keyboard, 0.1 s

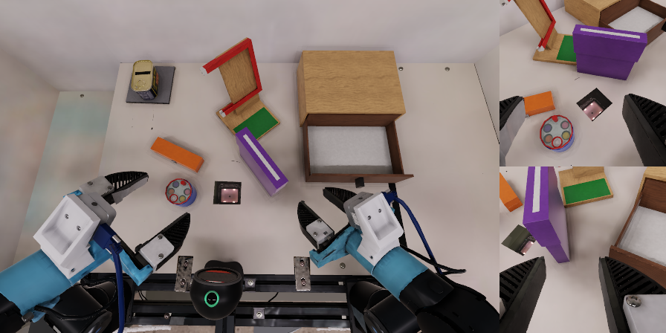R 129 450 58, -45 62 65, 86 11 49, 49. L -153 385 52, 55 57 62, 75 0 -66, 92. Camera 585, -1 96 28, 100 1 0

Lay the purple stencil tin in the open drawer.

R> a23 f7 s13 i1 q5 j1
